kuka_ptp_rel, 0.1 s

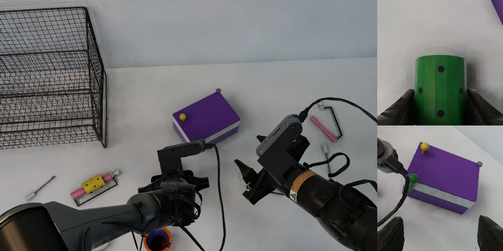R joints 26 66 -26 -18 -3 -4, 291 -142 171, 72 40 -57, 63 -73 27, 56. L joints -58 117 -65 49 36 -103, 301 13 19, 50 5 -86, 11 -99 0, 36. Camera 10 -6 783, 49 -3 -87, -6 -100 0

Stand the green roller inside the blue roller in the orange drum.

R: PTP_REL {A1 -0.29, A2 0.26, A3 -1.38, A4 2.52, A5 2.32, A6 1.49}
R: GRIP(52.4)
L: PTP_REL {A1 0.10, A2 -1.50, A3 -0.49, A4 -1.79, A5 0.99, A6 2.70}
L: GRIP(28.4)
